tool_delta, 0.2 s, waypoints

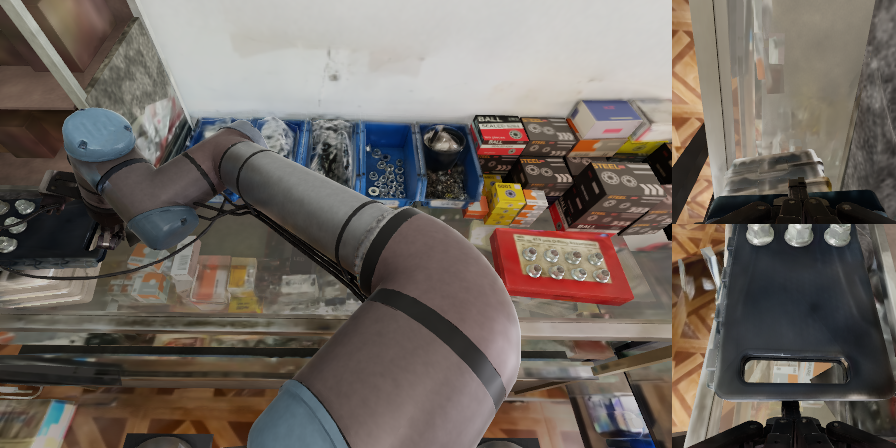R -427 584 343, -42 91 5, -3 -7 100, 0. L -811 582 331, 40 91 9, -3 -9 100, 0. Camera 759, 1 84 54, 100 -1 0

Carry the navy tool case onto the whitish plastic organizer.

R506499506500501500501 L504498504500499500500
